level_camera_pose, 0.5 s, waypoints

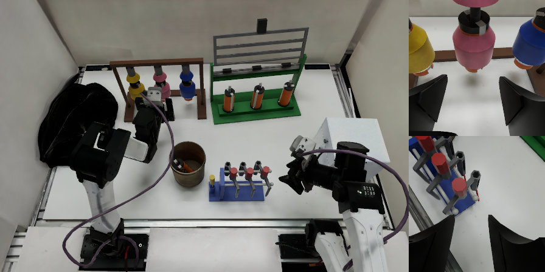R 222 770 349, -70 48 52, 56 -7 82, 45. L -178 849 666, 7 8 99, 100 -1 -7, 73. Camera 954, -1 85 52, 100 2 0
R556693337430548552556493582045 L455712416507508599600499493073

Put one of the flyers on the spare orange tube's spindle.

R550691337419541541545498589046
